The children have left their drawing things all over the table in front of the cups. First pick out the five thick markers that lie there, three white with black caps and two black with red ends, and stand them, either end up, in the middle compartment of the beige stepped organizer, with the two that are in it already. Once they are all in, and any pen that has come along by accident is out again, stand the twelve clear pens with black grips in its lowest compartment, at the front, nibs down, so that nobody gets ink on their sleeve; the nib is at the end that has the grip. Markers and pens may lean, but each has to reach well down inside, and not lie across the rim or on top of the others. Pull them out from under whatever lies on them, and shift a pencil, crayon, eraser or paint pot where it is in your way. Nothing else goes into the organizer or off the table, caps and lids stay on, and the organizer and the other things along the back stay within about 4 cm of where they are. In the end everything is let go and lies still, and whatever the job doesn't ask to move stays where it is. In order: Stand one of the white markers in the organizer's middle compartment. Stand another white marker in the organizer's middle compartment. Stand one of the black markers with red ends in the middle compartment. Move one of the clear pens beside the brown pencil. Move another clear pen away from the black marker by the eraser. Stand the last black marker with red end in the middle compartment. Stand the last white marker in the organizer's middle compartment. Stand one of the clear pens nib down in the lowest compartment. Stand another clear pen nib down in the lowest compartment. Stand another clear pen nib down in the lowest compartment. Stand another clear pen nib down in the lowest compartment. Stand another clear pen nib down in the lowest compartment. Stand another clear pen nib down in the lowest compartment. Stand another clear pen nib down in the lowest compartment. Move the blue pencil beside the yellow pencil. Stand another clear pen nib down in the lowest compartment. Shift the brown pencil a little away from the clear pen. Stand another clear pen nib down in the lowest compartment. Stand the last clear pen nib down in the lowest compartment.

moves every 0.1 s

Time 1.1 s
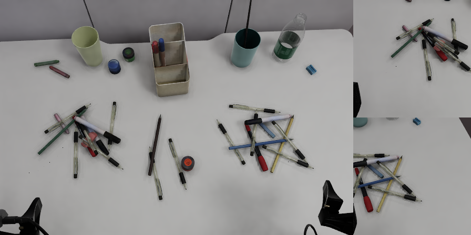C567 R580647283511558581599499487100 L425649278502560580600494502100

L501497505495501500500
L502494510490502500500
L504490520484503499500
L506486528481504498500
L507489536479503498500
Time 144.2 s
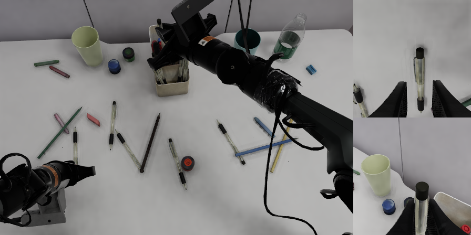C567 R490641366441543568575498567008 L436694303504593536401508490021

hold
hold
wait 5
R500509500500502499492 L500508500496500501500
R499517501500504499492 L501517501492500502500
R499531501499508499492 L501520503491500503500
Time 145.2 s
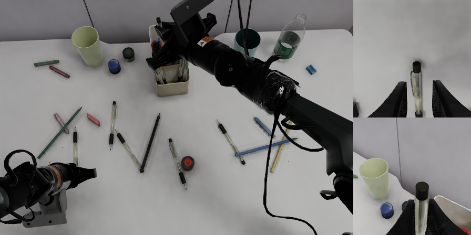C567 R490640366442541570576496565008 L435699301502596529401505490021

R500546501498510498492 L502518508492500502500
R501555500497512498492 L502514509494499502500
R501556500498513499492 L502511509496499501500
R501552499499512499492 L502508508497499501500
R502549499499511499492 L501506507
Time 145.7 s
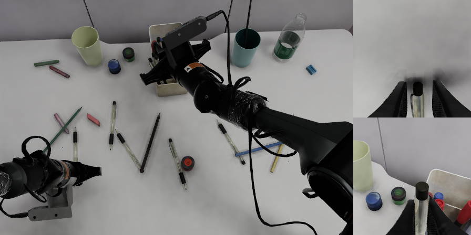C567 R490658366455542579586496552008 L436705302499598520400501491021

R502543498499509499492 L501503507499499500500
R502539497499508499492 L501501506
R502534497499506499492 L501500507
R503531497499505499492 L501500506
R503527497498504499492 L500501506500499500479
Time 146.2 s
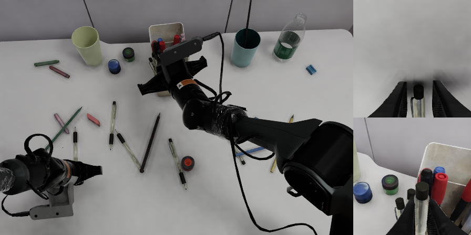C567 R490669366462541583590495543008 L435706302498598518401500490015

R502524497498503499492 L500501506500499500479
R502522496498502498492 L502501505500499500493
R502522496498502498492 L502501504500500500493
R503519497498502498514 L502496503498500502493
R503516497498501499513 L502491502497500505493
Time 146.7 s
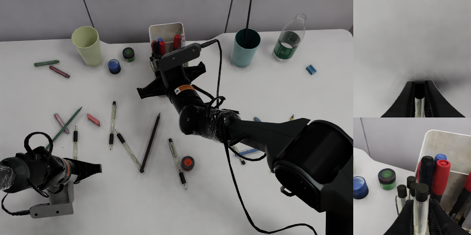C567 R490673365465541584591495541015 L436706303497598518401499489008

R503513497498501499510 L502484500493500510493
R502513497 L500478497490500513493
R503507494 L500472496488500514493
R505502491499499499500 L500469495486500514493
R507489485500498500500 L500468495485501514493
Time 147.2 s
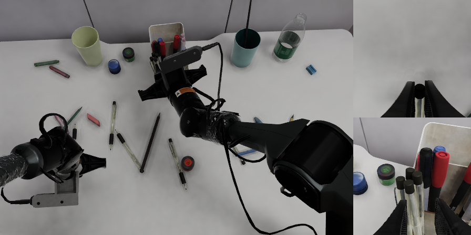C567 R491674364465543584591495540020 L436697303480598504402480492008

R508475482502498502500 L500469495484502514493
R510467478503498503500 L500474494485502514493
R513466476503498503500 L500478494487503513493
R511478482502498501500 L500485495491502509493
R518483483 L502488497498496501493
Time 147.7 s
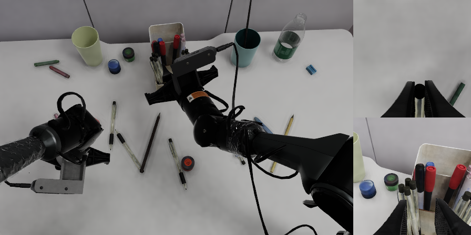C567 R495661356462538584591497542020 L436689303464593491407464498008

R525486481500500500500 L504489500505490494493
R522490484 L504491501506490493493
R526491484 L505490501508487491493
R532493483499501500500 L504490501508485489493
R527496486 L504492500507487491493
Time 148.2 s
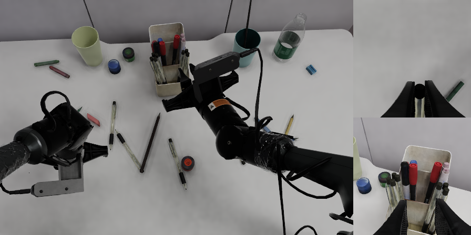C567 R505655349463536585591498541020 L437686304474597496405474482008

R529497486498502501500 L505490501508487490493
R533497484497502501500 L506488502509486489493
R528499487 L506489502508488490493
R530501486497502500500 L507488503508487490493
R533501484498502500500 L507486504510486488493
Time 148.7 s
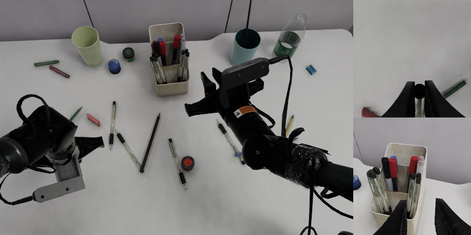C567 R516652345465536586593500538020 L438683305485599503407486467008

R528502487 L506487503508488490493
R530502487498503501500 L508486504509488489493
R534503485497503501500 L509484505510487488493
R529504487497503501500 L508486504508489489493
R530505486498504501500 L509484506509488488493
